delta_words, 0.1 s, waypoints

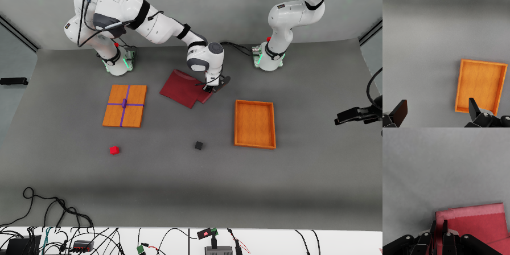R 89 922 589, 0 100 0, -74 0 -67, 12. L 515 527 202, 2 100 6, -100 2 -2, 89. Camera 941, -4 94 34, 100 4 0

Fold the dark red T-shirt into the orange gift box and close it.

R right 1 down 1 tipaway 0 close 12
